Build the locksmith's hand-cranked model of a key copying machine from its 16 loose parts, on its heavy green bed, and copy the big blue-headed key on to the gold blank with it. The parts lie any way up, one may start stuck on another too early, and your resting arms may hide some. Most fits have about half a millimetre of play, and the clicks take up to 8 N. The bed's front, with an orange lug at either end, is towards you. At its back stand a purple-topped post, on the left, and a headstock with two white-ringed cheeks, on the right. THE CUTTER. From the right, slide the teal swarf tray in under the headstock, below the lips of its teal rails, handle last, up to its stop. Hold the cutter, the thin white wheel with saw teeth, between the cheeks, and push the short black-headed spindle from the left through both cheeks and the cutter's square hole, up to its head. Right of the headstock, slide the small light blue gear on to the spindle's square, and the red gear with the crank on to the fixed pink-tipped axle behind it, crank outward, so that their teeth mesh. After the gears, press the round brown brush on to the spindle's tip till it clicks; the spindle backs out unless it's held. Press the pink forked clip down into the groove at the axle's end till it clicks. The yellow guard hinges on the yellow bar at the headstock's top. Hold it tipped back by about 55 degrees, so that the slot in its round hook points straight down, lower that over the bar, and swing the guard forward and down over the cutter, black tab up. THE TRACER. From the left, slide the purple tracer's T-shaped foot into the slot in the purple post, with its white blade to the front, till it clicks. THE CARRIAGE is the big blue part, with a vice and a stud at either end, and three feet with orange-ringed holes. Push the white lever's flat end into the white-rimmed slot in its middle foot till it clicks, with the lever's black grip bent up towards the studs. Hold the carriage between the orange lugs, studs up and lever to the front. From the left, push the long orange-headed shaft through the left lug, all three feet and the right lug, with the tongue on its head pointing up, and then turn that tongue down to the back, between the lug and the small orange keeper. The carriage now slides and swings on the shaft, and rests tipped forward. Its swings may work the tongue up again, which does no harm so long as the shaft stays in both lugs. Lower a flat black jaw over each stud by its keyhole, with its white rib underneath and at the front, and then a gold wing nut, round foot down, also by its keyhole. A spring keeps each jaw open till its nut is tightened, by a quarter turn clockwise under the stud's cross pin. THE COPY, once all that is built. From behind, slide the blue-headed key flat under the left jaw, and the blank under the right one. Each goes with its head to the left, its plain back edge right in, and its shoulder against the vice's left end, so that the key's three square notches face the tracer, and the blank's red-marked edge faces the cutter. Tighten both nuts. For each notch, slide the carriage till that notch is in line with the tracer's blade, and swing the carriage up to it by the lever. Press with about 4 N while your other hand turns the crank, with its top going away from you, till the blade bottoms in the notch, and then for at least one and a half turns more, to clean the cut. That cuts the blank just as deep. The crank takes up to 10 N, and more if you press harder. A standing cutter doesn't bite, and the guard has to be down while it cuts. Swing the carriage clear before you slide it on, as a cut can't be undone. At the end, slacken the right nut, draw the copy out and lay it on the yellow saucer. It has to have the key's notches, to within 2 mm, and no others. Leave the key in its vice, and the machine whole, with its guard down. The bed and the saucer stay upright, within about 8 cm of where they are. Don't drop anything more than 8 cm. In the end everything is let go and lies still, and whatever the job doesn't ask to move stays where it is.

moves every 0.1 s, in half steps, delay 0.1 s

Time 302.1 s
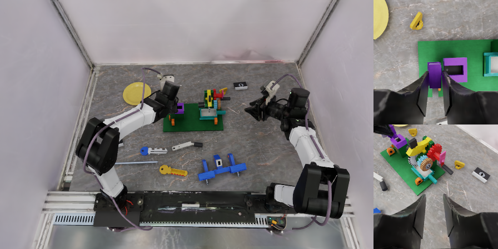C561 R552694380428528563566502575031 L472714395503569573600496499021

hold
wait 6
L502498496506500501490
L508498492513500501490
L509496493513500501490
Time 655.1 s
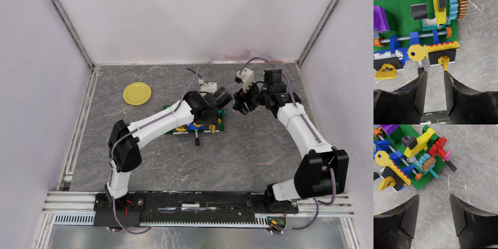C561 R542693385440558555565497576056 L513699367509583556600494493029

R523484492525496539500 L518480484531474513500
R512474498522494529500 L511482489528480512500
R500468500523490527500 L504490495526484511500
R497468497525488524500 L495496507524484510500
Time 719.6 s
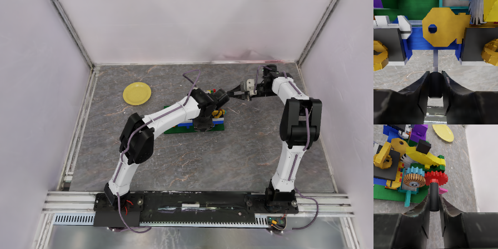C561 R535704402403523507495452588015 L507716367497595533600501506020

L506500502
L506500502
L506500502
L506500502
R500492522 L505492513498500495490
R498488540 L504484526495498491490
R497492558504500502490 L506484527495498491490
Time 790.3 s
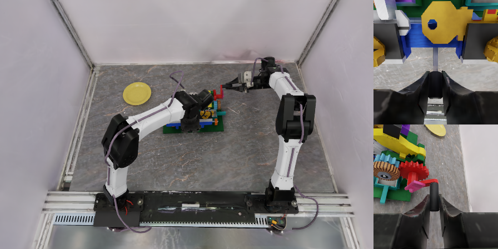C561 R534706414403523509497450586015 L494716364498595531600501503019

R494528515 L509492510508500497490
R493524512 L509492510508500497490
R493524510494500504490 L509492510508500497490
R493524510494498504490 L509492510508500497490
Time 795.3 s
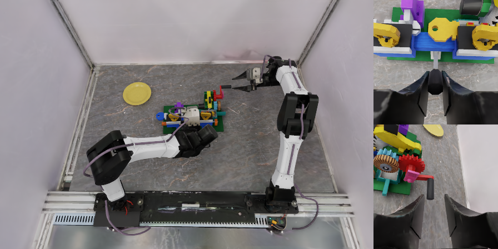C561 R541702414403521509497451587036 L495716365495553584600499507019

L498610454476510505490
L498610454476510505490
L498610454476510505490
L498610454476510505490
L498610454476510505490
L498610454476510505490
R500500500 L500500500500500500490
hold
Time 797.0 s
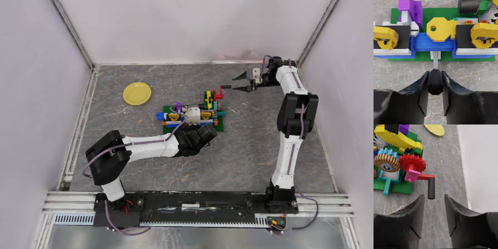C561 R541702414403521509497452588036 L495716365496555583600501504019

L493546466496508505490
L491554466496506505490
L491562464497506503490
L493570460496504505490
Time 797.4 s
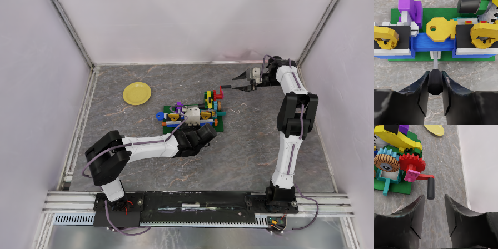C561 R541702414403521509497452587036 L495716365497554584600501503019

L492578457496504505490
L494586454496504505490
L494596452493504506490
L494602452491506505490
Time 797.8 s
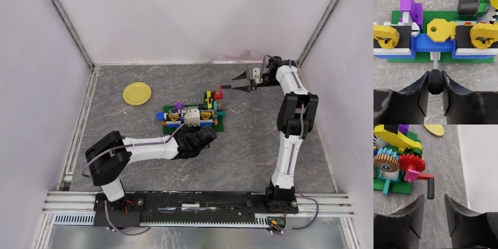C561 R541702414403521509497452587036 L495716365496551586600500504019

L495606450487506505490
L495612450484506506490
L496618448482508507490
L494624447482508507490
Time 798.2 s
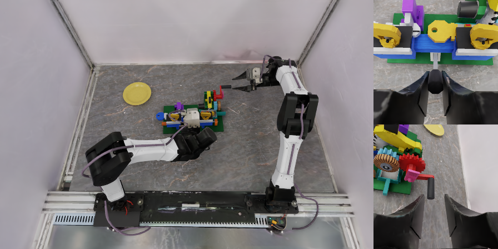C561 R541702414403521509497452587036 L495716365496547588600499506019

L494626447480508507490
L494632447477510508490
L494632447475510507490
L494632447473510508490
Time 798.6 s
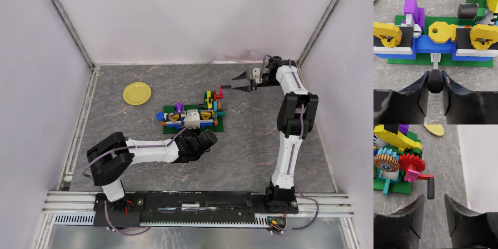C561 R541702414403521509497452587036 L495716365495544590600498507019

L494630447471512507490
L494632447471512507490
L495632446471512507490
L494632447471512507490
L494630447471512507490
L494632447471512507490
L494632447471512507490
L494632447471512507490
L494632447471512507490
L494630447469512506490
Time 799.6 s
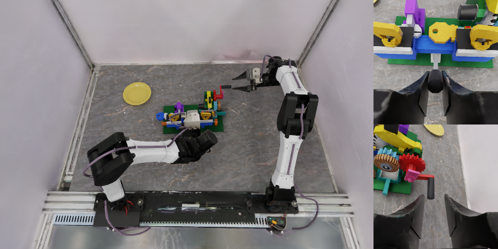C561 R541702414403521509497452587036 L495716365494543590600498507019

L494632447469512506490
L500500500500500500490
hold
L501504498
L505506493
L504506495
L505506493498502499508
L505506493
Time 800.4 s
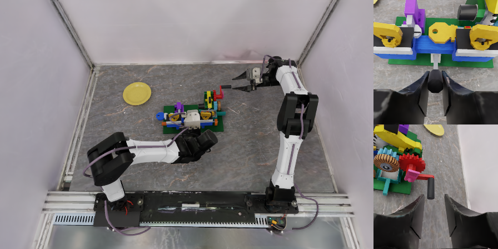C561 R541702414403521509497452587036 L495715365494543590600499507019

L503506497
L501506498500504500500
L499512493499508502500
L498518490498512504500
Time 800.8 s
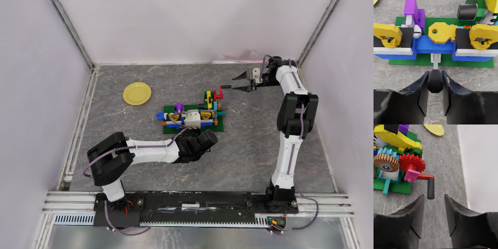C561 R541702414403521509497452587036 L495715365494543590600500506020

L499526482495510502500
L498536475491508501500
L499544471490506498500
L499550467489506500500
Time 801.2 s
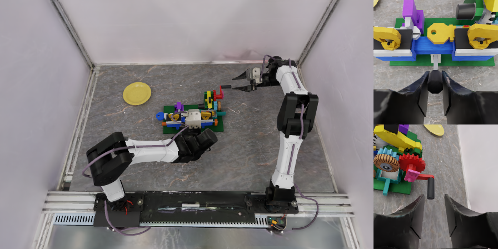C561 R541702414403521509497452587036 L495715365495544590600502504020

L498556464487506499500
L497558466487506499500
L495562465487506501500
L496568464485506500500
L495574461484506502500
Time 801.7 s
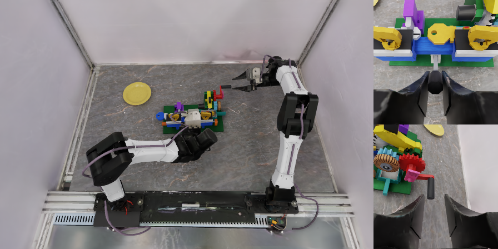C561 R541702414403521509497452587036 L495715365495544590600501505020

L496576459484506502500
L496576459484508502500
L496576459484508502500
L496576459483508504500
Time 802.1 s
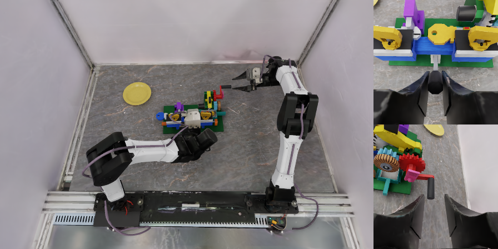C561 R542702414403521509497452587036 L495715365495544590600500506020

L496576459483508504500
L496578459483508504500
L496576459483508504500
L496578459483508504500
L496576459483508504500
L496576459483508504500
L496578459483508504500
L496578459483508504500
L496576459483508504500
L496578459483508504500
L500500500500500500500
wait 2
L504504495
L504504495
L504504495
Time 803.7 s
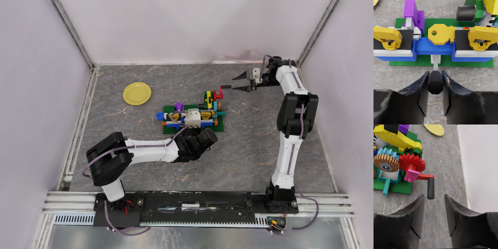C561 R542702414403521509497452587036 L495715365495544590600501505020

L502506490510500498500
L502510486521500496500
L501510487521500496500
L495512487526498496500
L494526478519500497500
L492530473519500497500
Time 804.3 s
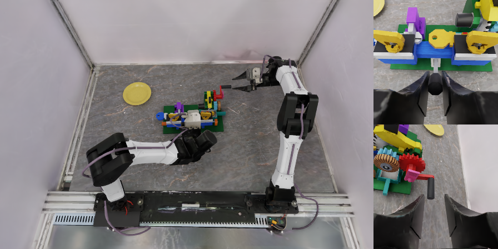C561 R542702414403521509497452587036 L495713366494536593600500506020

L491534470515500500500
L491536470510502502500
L491538470505502504500
L492540473502504505500
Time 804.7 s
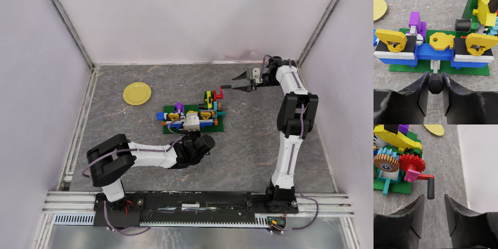C561 R542702414403521509497452587036 L494712366494530595600496507020

L492540473501504507500
L492540473501504507500
L492540473499502506500
L492540473499504508500
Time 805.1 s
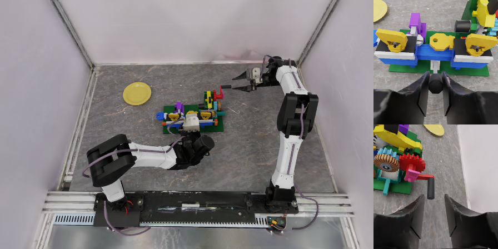C561 R542702414403521509497452587036 L494712365494527596600495507020

L494540473496504509500
L493540475493506510500
L495540476490506513500
L495542476490508513500
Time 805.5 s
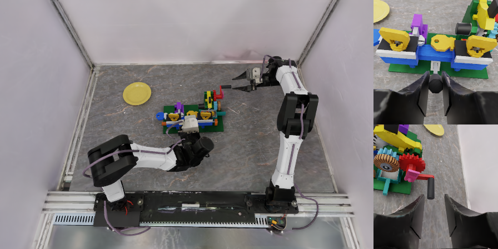C561 R542702414403521509497452587036 L494712365493524597599493509020

L495542476490508513500
L495542476490508513500
L495542476489508515500
L495542476489508515500
L495542476489508515500
L495542476489508515500
L495542476489508515500
L495542476489508515500
L495542476489508515500
L495542476489508515500
L495542476489508515500
L495542476489508515500
L495542476489508515500
L495542476489508515500
L495544476489508515500
L495542476489508515500
L500500500500500500500
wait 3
L490504498
L480508496
L473510493
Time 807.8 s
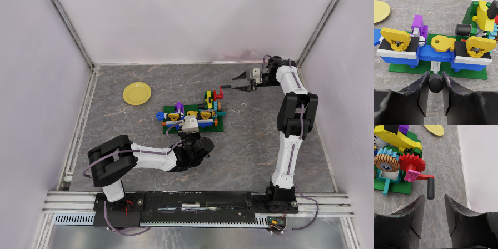C561 R542702414403521509497452587036 L494712365493523597599492509020

L465514491
L464518487
L464522483495502507500
L463528480491502511500
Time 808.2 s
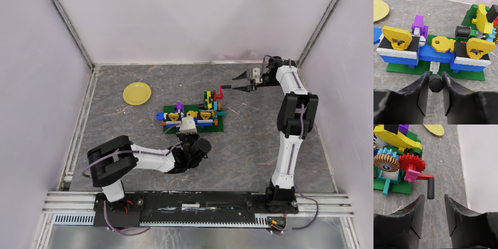C561 R542702414403521509497452587036 L493711365494521598599487509021

L464534476487500514500
L468542473485502515500
L474548469484502517500
L473548471483502519507
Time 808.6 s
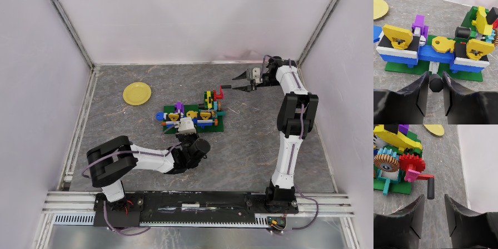C561 R542702414403521509497452587036 L493711365494521598598483510022

L477552468482502521500
L481556468482504523500
L484558467481504524500
L485558470480506526500
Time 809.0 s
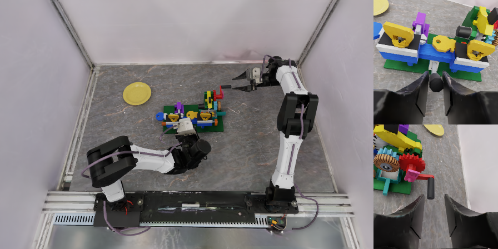C561 R542702414403521509497452587036 L493712364493522597597481511023

L489560469480506526500
L494564469478508527500
L496564468478510527500
L494564469479510528500
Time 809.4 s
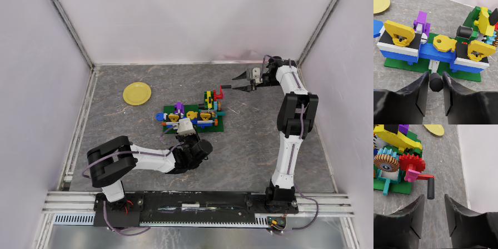C561 R542702414403521509497452587036 L493712364491522597597480513023

L494564469479512528500
L494564469479512528500
L495564470479514528500
L495564472479514528500
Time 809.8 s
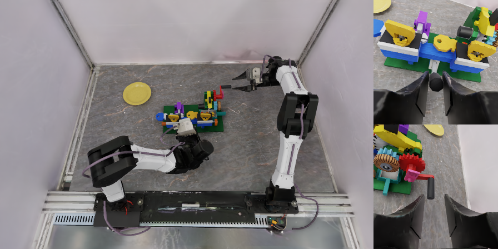C561 R542702414403521509497452587036 L493712364490522597597480514023

L495564472479514528500
L493564471479514528500
L493564471479514528500
L493564471479514528500
L495564472479514528500
L493564471479514528500
L493564471479514528500
L495564472479514528500
L500500500500500500500
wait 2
L502508496496504505500
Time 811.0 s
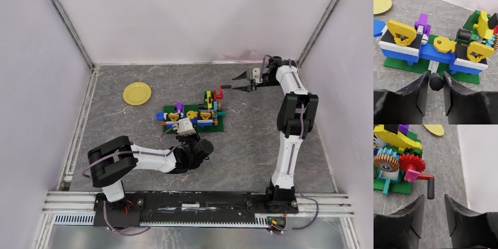C561 R542702414403521509497452587036 L493711364490521597596478515023

L501512494495504507500
L501512494495504507500
R489494491490500487493 L501512494495504507500
R477488482479498474493 L501512494495504507500
R470478474471500461494 L501512494496504505500
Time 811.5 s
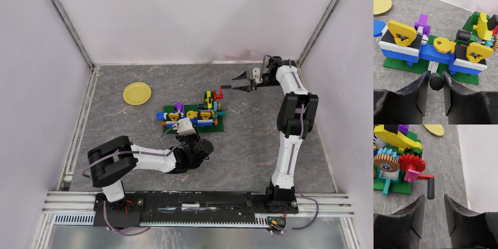C561 R542702414403522509497453588033 L493711364490521597596477515023

R465468465468502454500 L501512494496504505500
R466474453463504449500 L501512494496504505500
R476470444464508448500 L501510494496504505500
R483458443468514447500 L501510494496504505500
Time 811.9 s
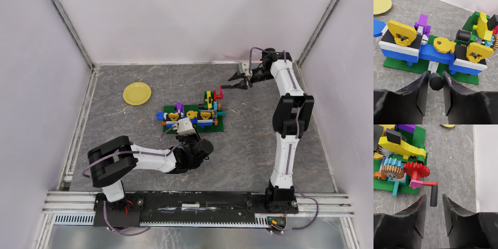C561 R536700412408540504489465593030 L493711364490521597596477515023

R483456438468516447500 L500510496496504505500
R470462433467520449500 L500510496496504505500
R458468430469522450500 L500510496496504505500
R450478424469524454500 L500510496496504505500
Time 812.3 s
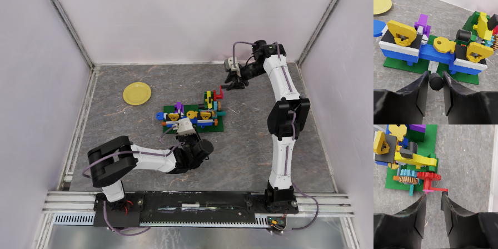C561 R531695405419558500487482597030 L493711364490521597596477515023

R446482423471526455500 L500510496496502505500
R466486442480524465500 L500508496
R470490442482528466500 L501508498
R469490439483530464500 L500504500
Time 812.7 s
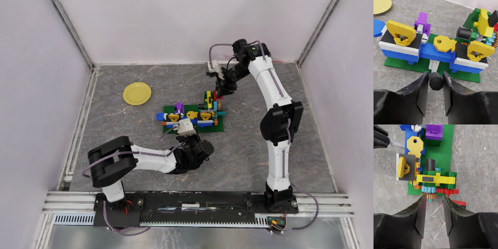C561 R520693394430571495491497600030 L493712363490522597597480514023

R475488450489528469500
R468478454496526472500
R471478455498526475500
R475478461501526477500 L498502504
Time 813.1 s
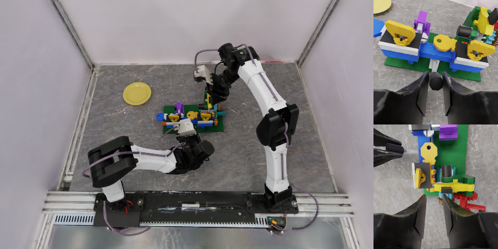C561 R514694385440579493500508600030 L493712363490522597597480514023

R484480476503524482500
R486488481506520485500
R489494489507518488500
R491498492509516489500
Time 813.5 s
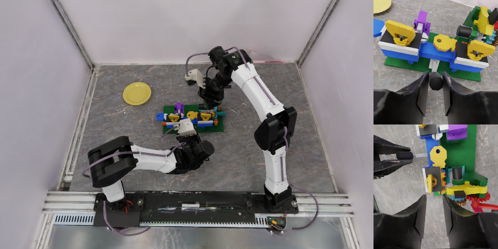C561 R511694379446584494508512599030 L493712363490522597597480514022

R491492496512514492500
R493492501513510495500
R496494505514508497500
R499496508516506498500
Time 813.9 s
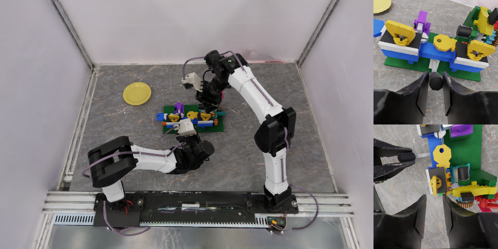C561 R510696377449586495513513598030 L493712363490522597597480514022

R499500508516504498500
R496494509515502500500
R495488511515502500500
R495482511515502500500
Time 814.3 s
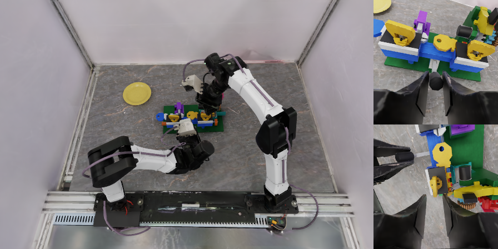C561 R510698377450586496515513598030 L493712363490522597597480514022

R496482509515502500500
R497482507513502499500
R497482507513502499500
R497482507512502498500
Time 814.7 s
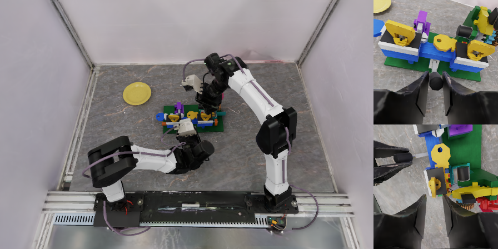C561 R510698377450586497515511598030 L493712363491522597597480514022

R498488506509502499500
R500496504
R501502503
R502504501
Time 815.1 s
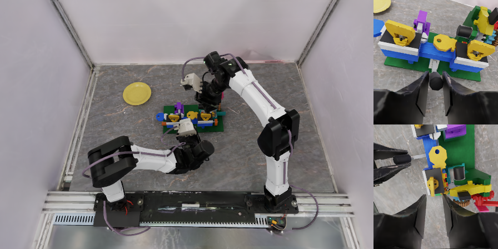C561 R510696378450586502515506599030 L494712363491522597597480514022

R500504500
R500504500
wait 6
R496520494502494501500
R494534489506490502500
R493542486508488501500
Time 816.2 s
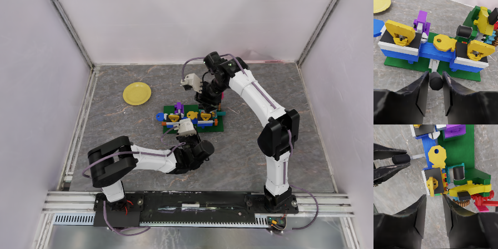C561 R510698378450587502516507599030 L494712363491522597597480514022

R490518493511488505500
R484498506517490507500
R486492512517492507500
R492500508513494505500
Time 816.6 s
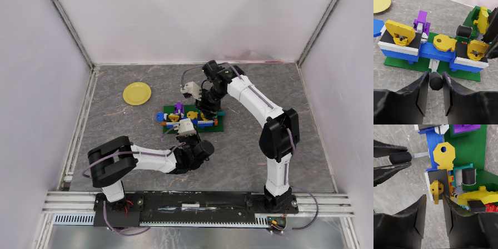C561 R510704376451587500513508599030 L494712363491522597597480514022

R494502504509494504500
R494502504509494504500
R495500502509494504500
R495502502507494503500
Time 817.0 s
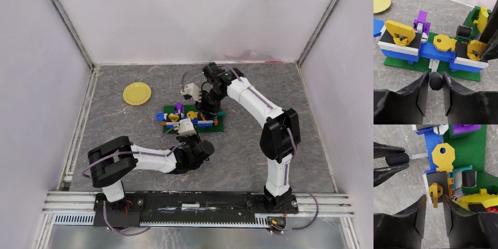C561 R509707376451587500513507599030 L494712363491522597597480514022

R496500500507494503500
R495494502509494504500
R495492502507494503500
R495486502507494503500
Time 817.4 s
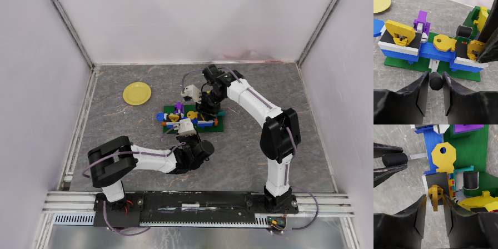C561 R509709376451587500513507599030 L494712363491522597597480514022

R495484502507494503500
R495484502507494503500
R495482502507494503500
R495484502507496503500
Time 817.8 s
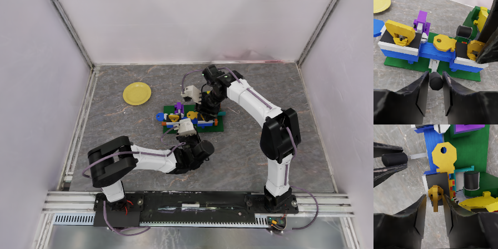C561 R509709376451587500512506599030 L494712363491522597597480514022

R495486502507498503500
R497490503
hold
R502506501
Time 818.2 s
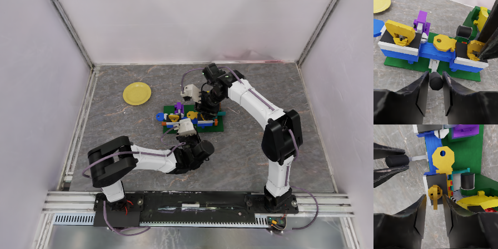C561 R508706376449586503510502599030 L494712363491522597597480514022

R503510499
R503510499
R503510499
R503508499
R503506499
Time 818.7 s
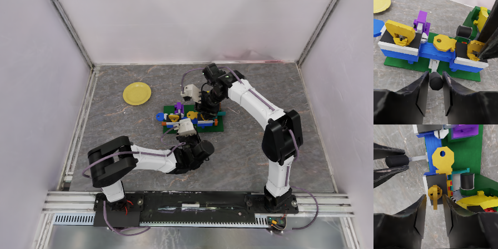C561 R508706376449586503510502599030 L494712363491522597597480514022

R502506501
R502504501
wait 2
R500504500498500499471
R500504500498500499471
R500502500498500499481
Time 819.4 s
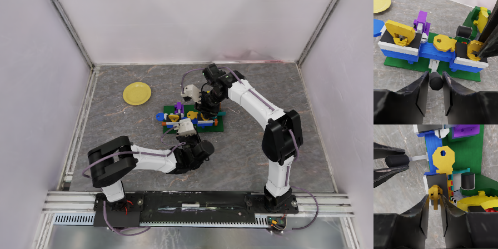C561 R509707376449586503510502599013 L494712363491522597597480514023

R502502496496500500495
R500504496496500500495
R500504496496500500495
R498502495
R500502496
R500502496
R500502496
R498502495
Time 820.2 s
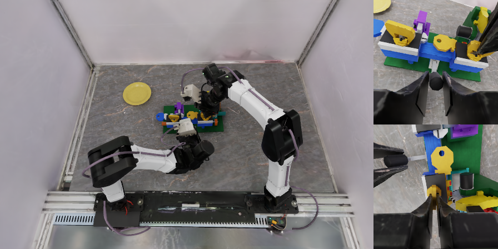C561 R509707376449586503510502599006 L494712363491522597597480514023

R498502495
R498502495
R499502497
R500502496
R499502497
R498502495
R498502495
R499502497
hold
L500500500500500500521
R499502497 L500500500500500500521
